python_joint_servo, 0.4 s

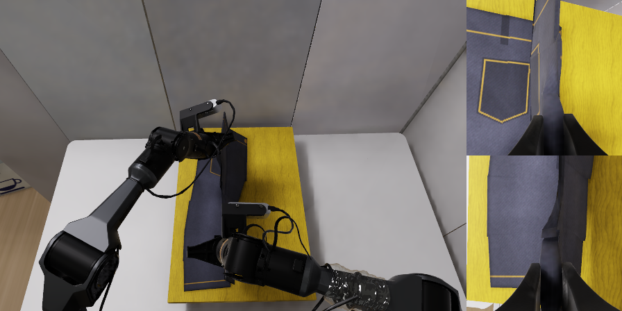R joints 70 97 -85 -19 69 74, 191 28 243, 34 16 -93, 4 -99 -15, 12. L joints -27 111 -97 -9 44 -30, 456 49 236, 48 -37 -79, 2 -90 43, 12. Camera -12 15 941, 53 -1 -85, -2 -100 0
right.servo_j([1.226, 1.688, -1.489, -0.331, 1.200, 1.288])
right.gripper.move(0.012)
left.servo_j([-0.469, 1.934, -1.701, -0.162, 0.760, -0.520])
left.gripper.move(0.012)

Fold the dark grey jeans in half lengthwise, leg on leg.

right.servo_j([1.241, 1.720, -1.510, -0.336, 1.198, 1.293])
right.gripper.move(0.000)
left.servo_j([-0.453, 1.912, -1.665, -0.176, 0.740, -0.495])
left.gripper.move(0.000)
